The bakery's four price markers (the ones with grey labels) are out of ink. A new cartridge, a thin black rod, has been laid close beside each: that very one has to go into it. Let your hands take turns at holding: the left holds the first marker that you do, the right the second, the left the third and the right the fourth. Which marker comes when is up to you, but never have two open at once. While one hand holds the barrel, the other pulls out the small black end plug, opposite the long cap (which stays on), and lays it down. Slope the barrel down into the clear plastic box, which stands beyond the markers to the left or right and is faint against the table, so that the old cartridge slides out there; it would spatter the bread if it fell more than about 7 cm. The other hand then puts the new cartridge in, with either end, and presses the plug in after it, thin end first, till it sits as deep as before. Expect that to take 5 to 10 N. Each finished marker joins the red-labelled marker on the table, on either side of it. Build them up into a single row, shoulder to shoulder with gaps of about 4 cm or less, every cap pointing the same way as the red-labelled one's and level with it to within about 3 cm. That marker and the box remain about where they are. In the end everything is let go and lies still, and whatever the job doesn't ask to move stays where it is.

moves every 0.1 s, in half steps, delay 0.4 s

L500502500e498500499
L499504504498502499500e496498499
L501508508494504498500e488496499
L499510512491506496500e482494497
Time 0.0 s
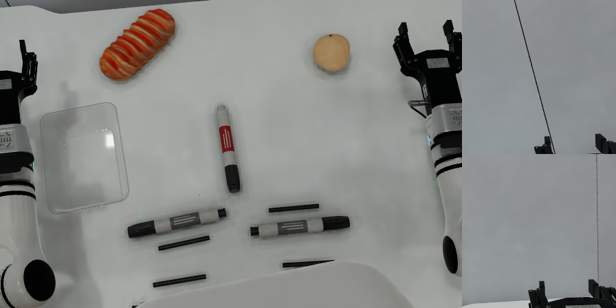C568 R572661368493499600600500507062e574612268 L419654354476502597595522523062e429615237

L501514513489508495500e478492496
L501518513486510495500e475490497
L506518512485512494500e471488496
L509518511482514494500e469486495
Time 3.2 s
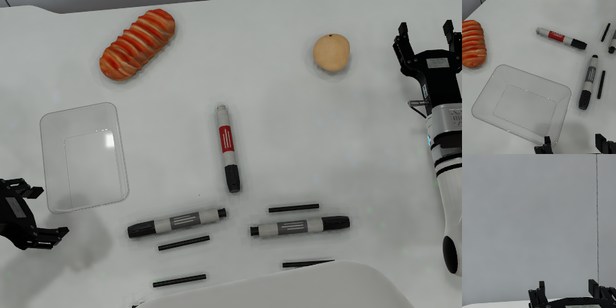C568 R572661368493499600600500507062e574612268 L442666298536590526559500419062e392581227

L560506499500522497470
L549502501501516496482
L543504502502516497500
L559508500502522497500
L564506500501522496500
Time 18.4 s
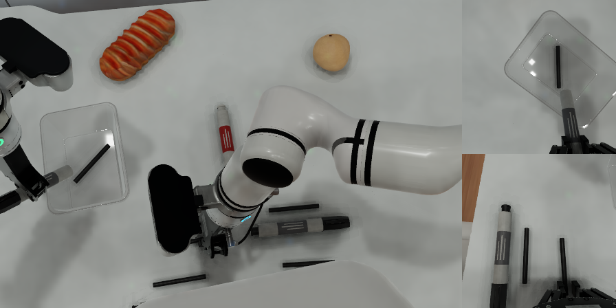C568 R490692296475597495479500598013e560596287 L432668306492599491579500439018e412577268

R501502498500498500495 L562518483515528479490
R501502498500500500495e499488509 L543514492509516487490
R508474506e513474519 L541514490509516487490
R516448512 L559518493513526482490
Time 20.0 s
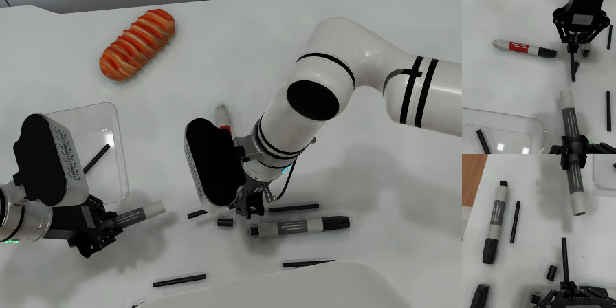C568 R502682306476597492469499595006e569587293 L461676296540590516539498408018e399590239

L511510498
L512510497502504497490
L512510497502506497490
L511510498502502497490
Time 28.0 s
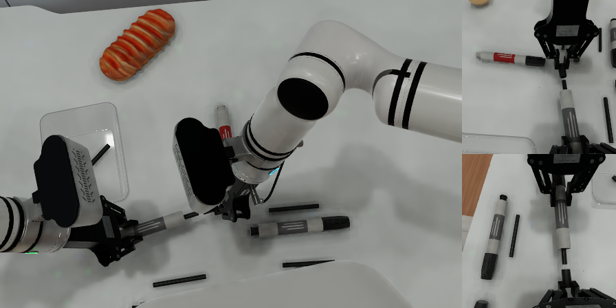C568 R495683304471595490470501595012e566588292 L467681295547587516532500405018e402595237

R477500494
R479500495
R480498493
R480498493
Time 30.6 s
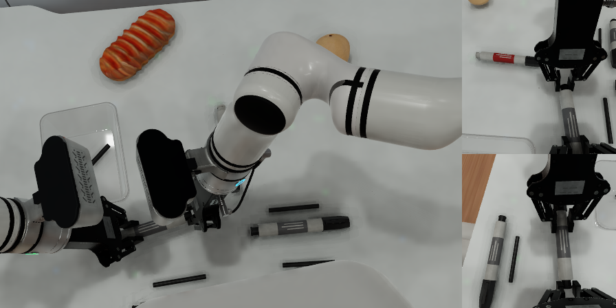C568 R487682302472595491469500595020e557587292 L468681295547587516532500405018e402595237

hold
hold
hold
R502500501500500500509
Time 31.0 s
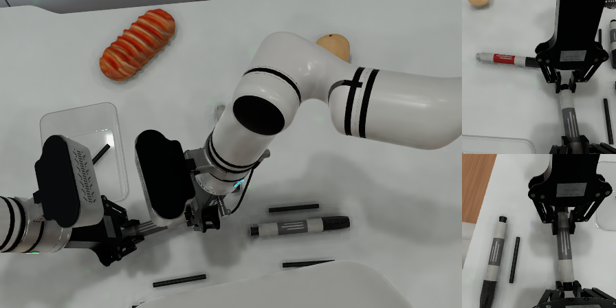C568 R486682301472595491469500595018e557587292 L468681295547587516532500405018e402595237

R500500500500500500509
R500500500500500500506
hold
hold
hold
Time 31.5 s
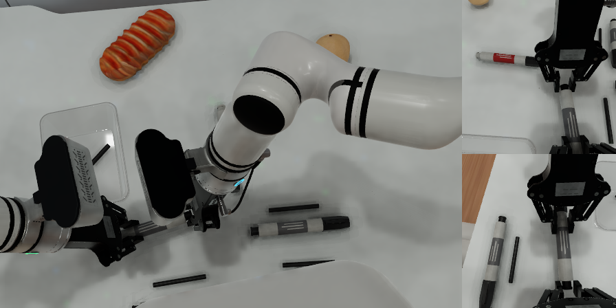C568 R487682301472595491469500595022e557587292 L468681295547587516532500405018e402595237

hold
R527490507499502502507
R555480513500502503507
R558482519
R563492511500506503500 L509498509498492499490
R569496500498508506500 L518496516497484498490
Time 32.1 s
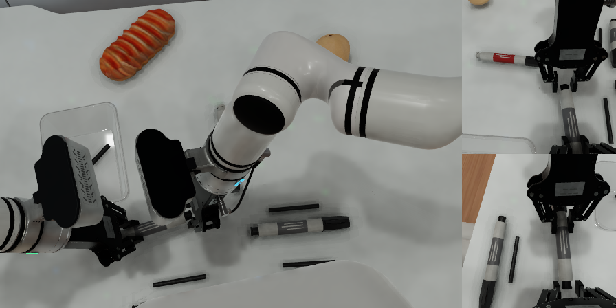C568 R487682301471595491469500595026e559587292 L467681295547587516532500405018e402595237

R582500500497510508500 L526494519500482497490
R551500505499508504500 L516496512501490498490
R552500503499508504500 L519496511502488497490
R560496496500508510500 L523496519500480497490
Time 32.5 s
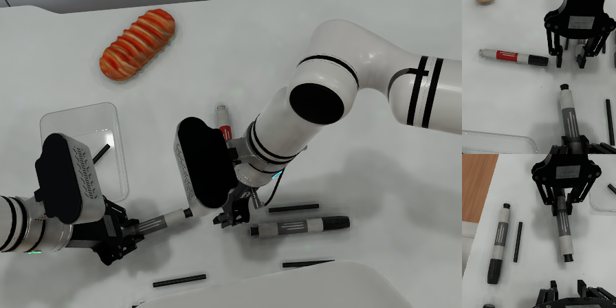C568 R498679303468594491472500596032e571586293 L468682296547587517537499407018e402595237

R581500497499512509500 L532494521499478494490
R552500500498508506500 L519494514500488497490
R552500500496508505500 L519494514500488497490
R560496496499510509500 L524494522500478497490
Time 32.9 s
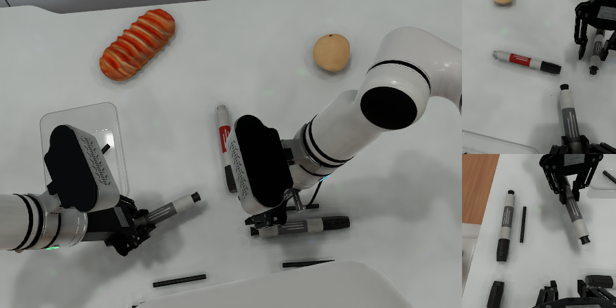C568 R509678302463592492476499597032e586586289 L472681299545586522548498412018e404598237

R581502494497512508500 L532492523501476496490
R552502496496508505500 L519496514501488498490
R551502497496510505500 L522496518500484497490
R560496496499510509500 L532494528498470496490
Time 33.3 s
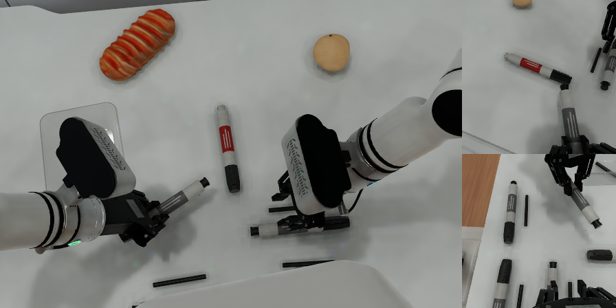C568 R520678302457590493481499598032e599586283 L476680303544586527559495420018e408601237

R555502495498510503500 L531490522500480497490
R524504498 L529494521500480497490
L533496533498466496490
L547496534497464493490
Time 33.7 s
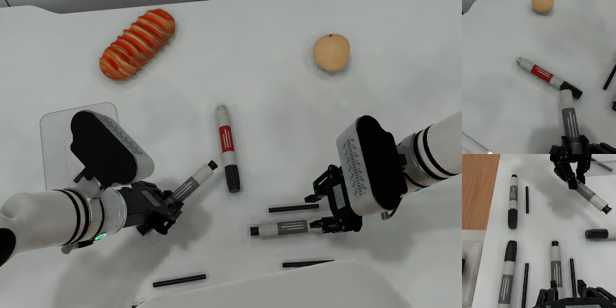C568 R531677301451587494487499599032e609585275 L481680307541585533572493431018e413606237

L543498536499464494490
L540502534498464496490
L541502532498464496490e555506530
L541502535498464496490e549498538
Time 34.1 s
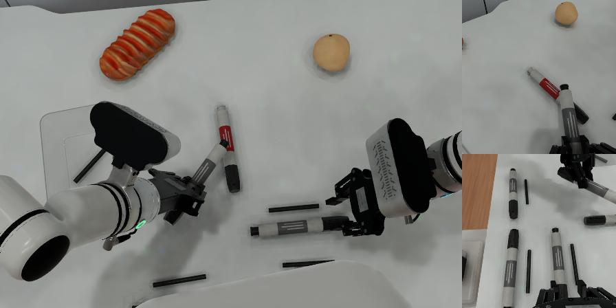C568 R537678300451587495490500599032e613585271 L489679312535584540585489448018e424612238

L543502536500468497490
L545500533498466496490
L540502534496464495490e532466579
L540504536498468499490
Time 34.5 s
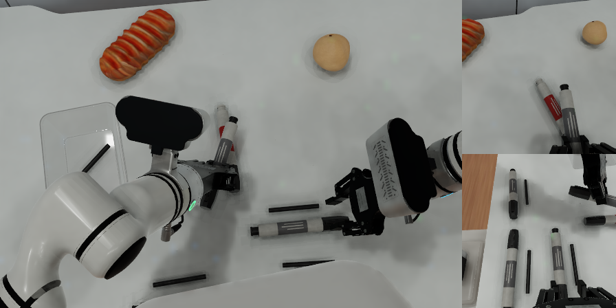C568 R537678300451587495490500599032e613585271 L497679320526584547596484475018e438616242

L540506536500470500490
L528528523500482500490
L515550513500494503490
L499548504e516476526
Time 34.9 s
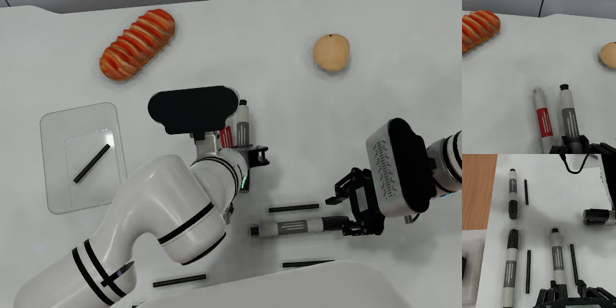C568 R537678300451587495490500599032e613585271 L506680327516584551598479503018e448612253

L499526504
L498512503500502500514
L500504500500500500510
L500500500500500500507
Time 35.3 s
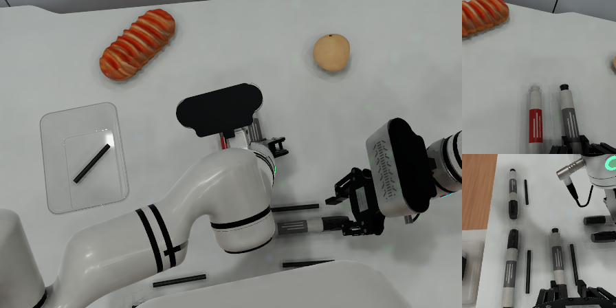C568 R537678300451587495490500599032e613585271 L511687330510585552596479517018e456605264

hold
hold
hold
L497484490
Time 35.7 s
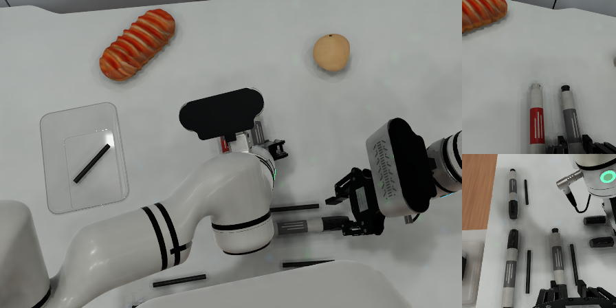C568 R537678300451587495490500599032e613585271 L511690331510585552597479516027e457603265

L497472483
L498472482e480482520
L498482489e485476524
L499484492
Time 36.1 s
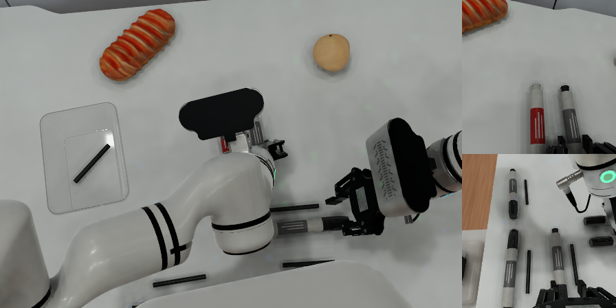C568 R537678300451587495490500599032e613585271 L511689330510585552597479516027e456603266

L500486490
L499486492
L496488492e492480519
L499488492e494476523
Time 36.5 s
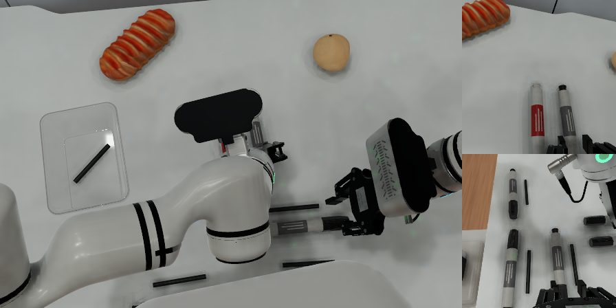C568 R537678300451587495490500599032e613585271 L510684328510585552597479516027e453600269

L500486493
L500490493
L500496497
Le500492507
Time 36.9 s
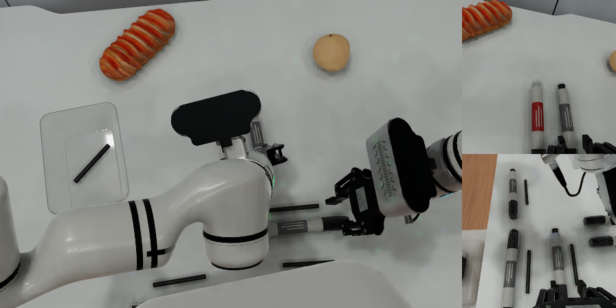C568 R537678300451587495490500599032e613585271 L510682326510585552596479517027e452599270

Le500492507
hold
hold
hold
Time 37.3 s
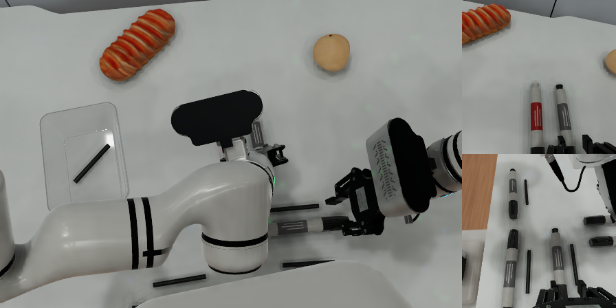C568 R537678300451587495490500599032e613585271 L510680325510585552597479516027e451597272

R486524499 L499498494499512502500
R470548498 L498494489499524504500
R463554493 L497492483500532507500
R461548496 L500494480498536506500
R472538497 L500494480498536506500
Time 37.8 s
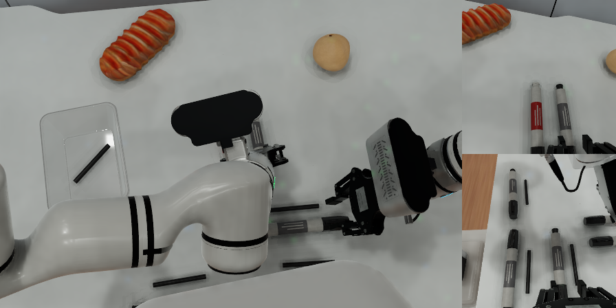C568 R536679301451587495490500600032e612585271 L510680325510585552597480514027e450596273

R481526496 L497492480498536506500e471466516
R490514497500500500487 L500490480497536508500
R496508499500500500487 L498490482499536509500
R500504500500500500473 L501490481500536507500
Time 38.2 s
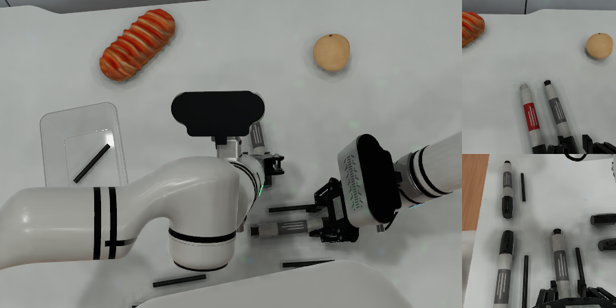C568 R530689300451587495491500600032e607592272 L510678322518586548598485490027e444591275

R501502498500500500479 L500492480498536506500
R501500498500500500482 L498492482498536506500e479478505
R501500498500500500482 L498492482500534507500e482480504
R508474496500500500483 L500492480498532506500
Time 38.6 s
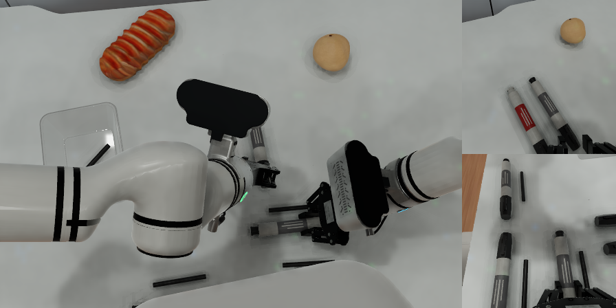C568 R528691300450587495491500600020e604594272 L509677318525588541593490464027e438584278

R515448493 L498492479497536508500
R542456493501514498490 L497494480497536508500
R567474486501526498490 L496496482500534507500e490490500
R567490482501524498490 L496498482500532507500e490500497
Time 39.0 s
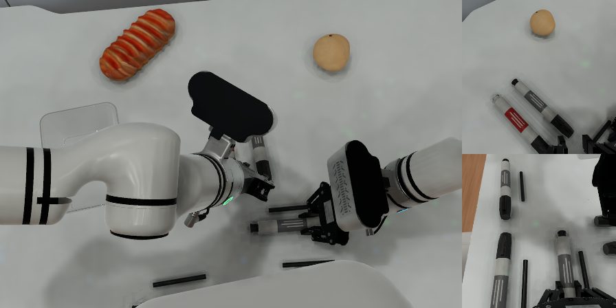C568 R528691300450586495491500600018e606594272 L509675314531589533580495441027e435579280

R557496487501520498490 L496500478495530506500
R529498494501510498490 L495498479497532508500
R511500498 L494498481500534507500e499496502
L495500479500534507500e498506499
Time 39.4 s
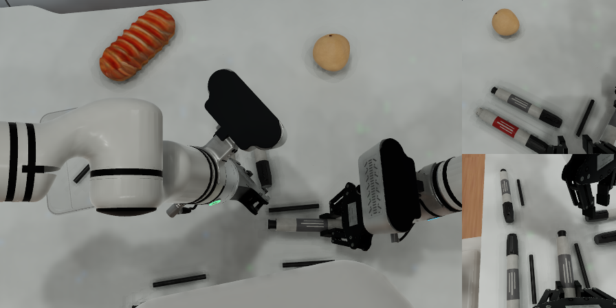C568 R536683297449586501503500600018e614588267 L509674309533591523560499420027e434573282

L496502478497530508500
L502504477497532508500
L506504482497534508500
L517512487498530506500
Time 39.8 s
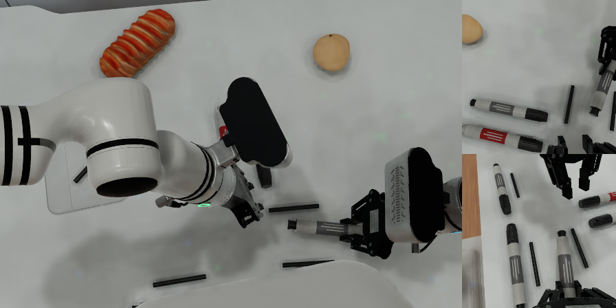C568 R541683296450587505510500600018e618586261 L508674304533593514537501407027e434571282

L525516493498524506500e534526500
L522516494498520506500e533526499
L514508498499508502500
L510506500499506502500
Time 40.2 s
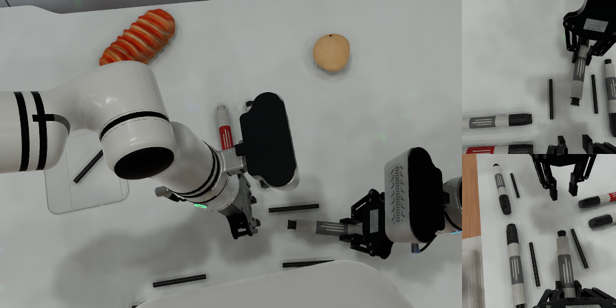C568 R541683296450587505509500600018e618586261 L508675300530595505514501401027e436571283

L511508498499508502500
L514508498499508502500
L511508498500508503500
L513508499500506503500
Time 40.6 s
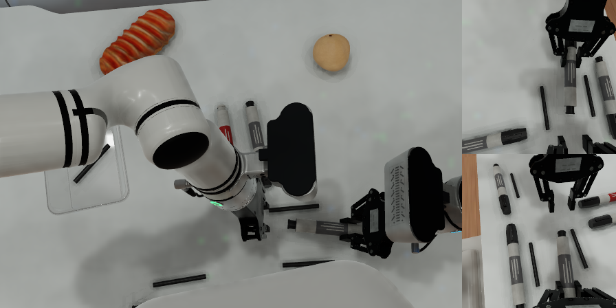C568 R541683296450587505509500600018e618586261 L512678299528596500500500400027e442575283

L513508499499508502500
L507504500
hold
hold
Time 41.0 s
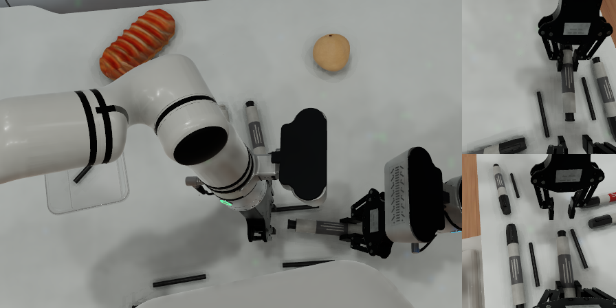C568 R541683296450587505509500600018e618586261 L515680298526597498493500400027e447577283

hold
L514504498
L527510497501502498500
L527510497
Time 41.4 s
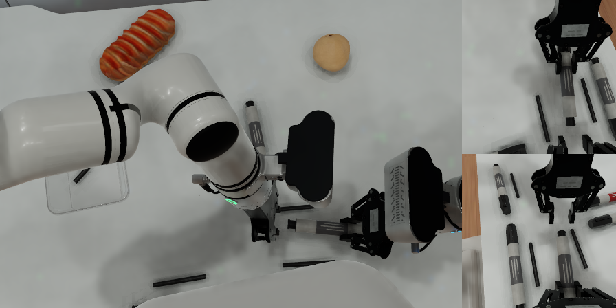C568 R541683296450587505509500600018e618586261 L516681298526597497490500401027e449578283

L522508501
L512504501500500500473
L504500501500500500473
L499500502500500500486
L500500500500500500489
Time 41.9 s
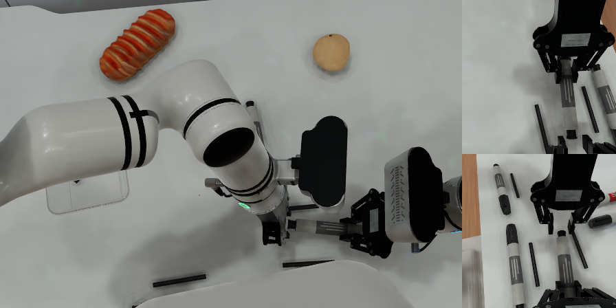C568 R541683296450587505509500600018e618586261 L520682298526596497489500401027e453579282

L500500500500500500489
L500500500500500500489
L483500503
L468500504
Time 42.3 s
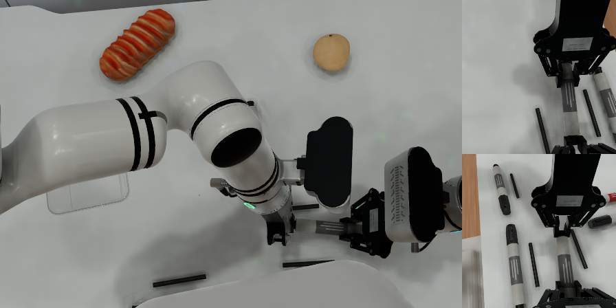C568 R541683296450587505509500600018e618586261 L521683298526596497489500401012e454579282

L449512505
L440522501500498500490
R498494503492512504490 L438532497
R493486507484522508490 L441536497500498503490
R487480511480526510490 L465532497
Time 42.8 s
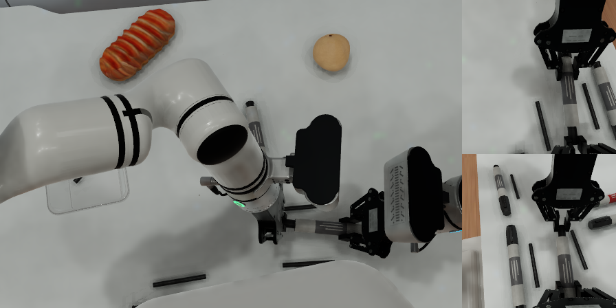C568 R541682296450586505509500600018e618586261 L517683298527596497489500401012e450580282

R486480509477528511490 L487526498
R485478511478528514490 L498514499500500500514
R483478510478528514490 L497506500500500500509
R483478507476530512490 L499502502500502500506e496512495
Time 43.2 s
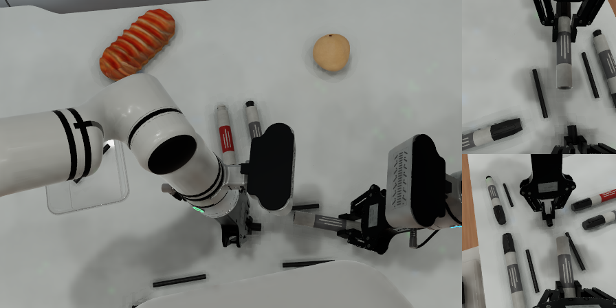C568 R540681297447585504519508598018e618586261 L506689298526597497490500400012e442582280

R481478509478530514490 Le497512493
R470482508479528512490 L485476497500498500500
R460486504479526512490 L469450495
R466488503489516509490 L474460498
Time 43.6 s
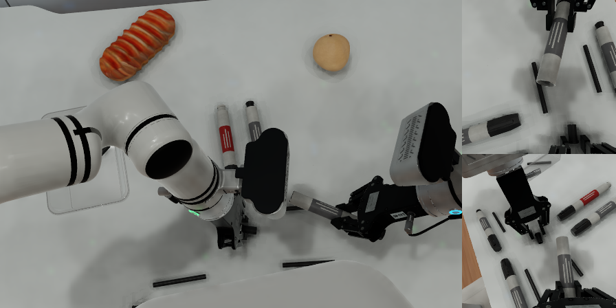C568 R537676299441581502538526589018e618586262 L505691298525597497490500400021e441583280

R456492503490514507490 L464480491501496498494
R437492502487516508490 L443488483500492497494
R428490500487516511490 L430492481498492499500
R426492501489514509490 L437492482500492497500
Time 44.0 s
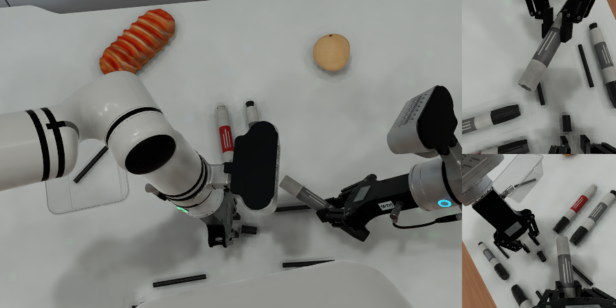C568 R532673301435576503552542575018e617588262 L501686298525597498491500400021e436581279

R424496497490512507490 L438494483501492498500
R417492499493512507490 L437494482501492498500
R444494499495508506490 L461496486e458502470
R442492498497506508490e473520510 L457496488500496500500e459504468
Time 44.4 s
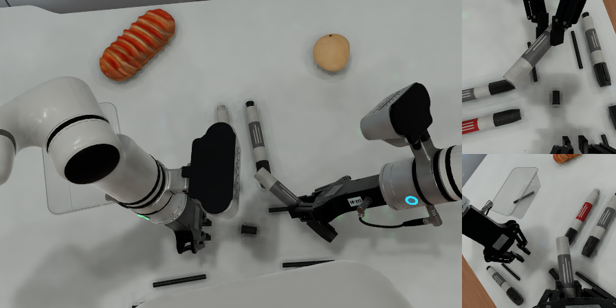C568 R521672301432573504559552562018e613590265 L490683295527596499497500400016e424577276

R434498499491512506490 L448492487501492498500
R419496496493510507490 L432494485501492498500
R442494498495506506490 L458496490
R444494496495506506490 L460494491500492500500
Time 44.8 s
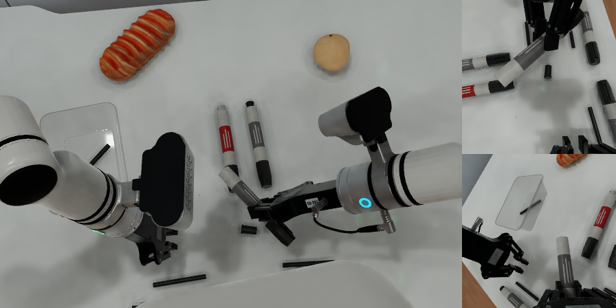C568 R508672301429571505562558553018e608594269 L479682292528596500502500400016e413576270

R434500499491512506490 L451492487501492498500
R419496493491512509490 L434494482501492498500
R443496493494506505490 L458496487500494497500
R443496493494506505490 L467496491500494500500
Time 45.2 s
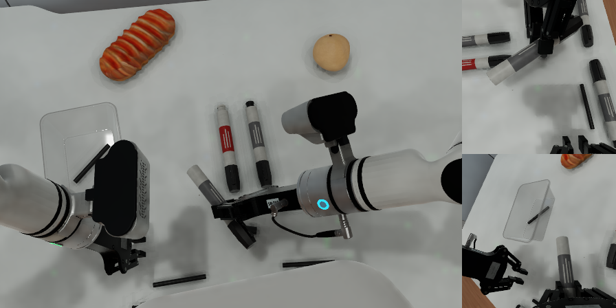C568 R496672301427568507564563545018e601598272 L469680289529596502506500400016e405573263

R432496498491512506490e448534490 L465494494501494498500
R419494493490512507490 L454494492500494500500
R443496491494508505490 L469496495
R445498490494506505490 L487498501
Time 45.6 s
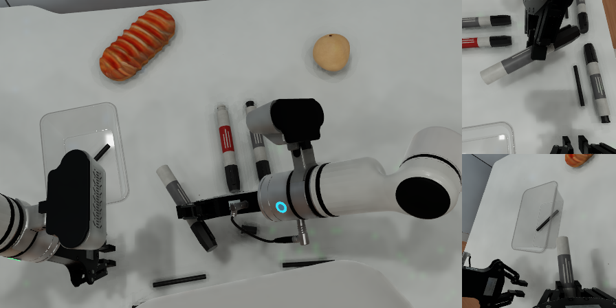C568 R484672301426566509565568535018e593603273 L459679286530595503511500401016e398570256

R441496497491510506490
R439496493491510506490
R449494493494506505490
R463496493495504504490
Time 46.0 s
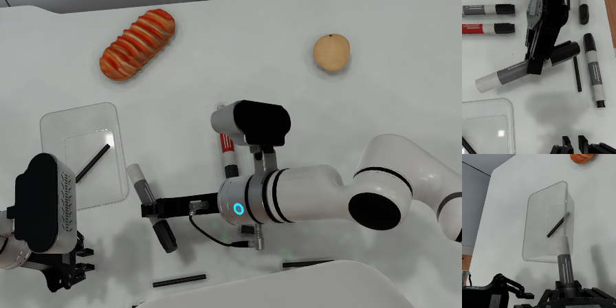C568 R472672300425565511565572525018e583608271 L452678284530595504515499401016e395568251

R471494499485504497490
R474496501476504492490e465466551
R476492502479500495490e469462554
R487492511477498491490
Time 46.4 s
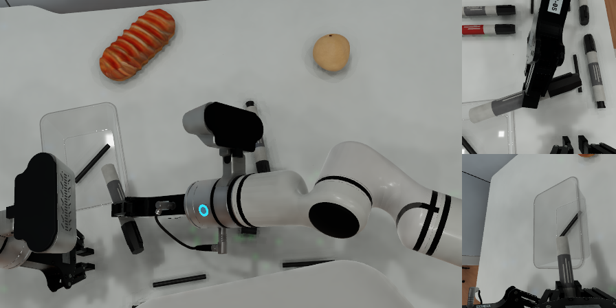C568 R463671300423563513564575517018e575611270 L452678284530595504515499401016e395568251

R495494511468500487490
R494492505474500488490
R493494500481500492490
R492496497483498493490e465466524
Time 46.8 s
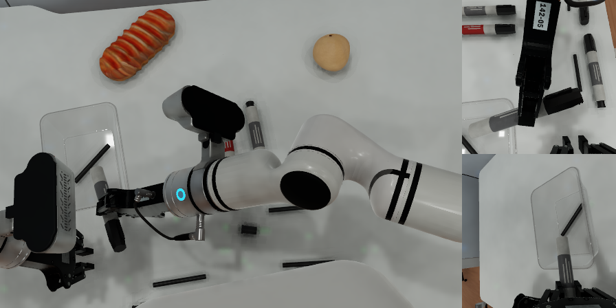C568 R458671300427568504568573504018e568606277 L452678285530595504515500401016e395568251

R493496500480498493490e459464522
R495492506485500494490
R495494504486502495490
R492496497486498495490
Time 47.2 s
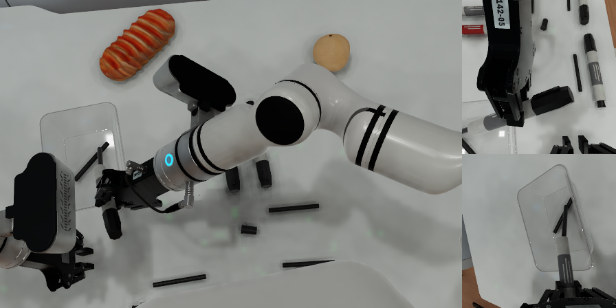C568 R458671302432573492573567491018e560599284 L452678285530595504515500401016e395568251

R494498498486500495490
R494498495492500497490
R496498495
R495498496
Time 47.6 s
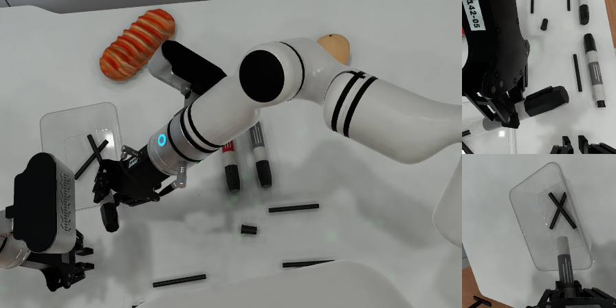C568 R458670303435575483576562484018e553594286 L452678285530595504515500401016e395568251

R497498498
R497498498
R497498498
hold
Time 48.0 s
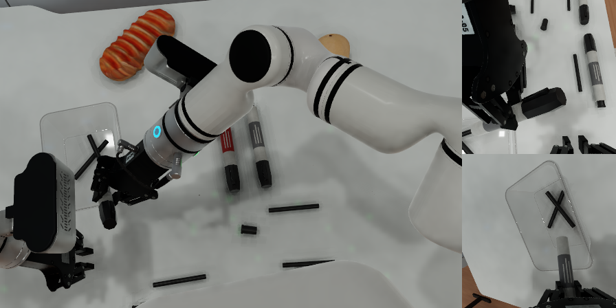C568 R458670303437575480578560481018e548591287 L452678285530595504515500401016e395568251

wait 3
R502494494505500504490
R505488489511500505490
R511488491515500506490
R512488497515500506490
R520492497516496504490
R527496497518494503490
